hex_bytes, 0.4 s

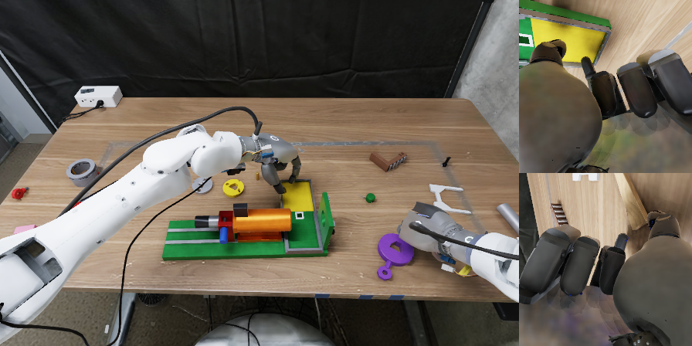R 369 612 339, 61 71 37, 53 -1 -85, 36, tips -59 -143 228, -56 -187 227, -27 -140 130, -8 -146 122, 9 -152 116. L 57 573 471, 8 100 -5, 48 0 88, 25, tips -58 154 217, -59 189 218, -28 152 127, -8 158 118, 9 162 111. Camera 642, -1 74 67, 100 2 0

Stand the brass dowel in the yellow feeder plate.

8158027B880080080098F8008008008008008008008008008008008008008008007F98047FE800800800BF9800800800800800800800800800800800800800800800
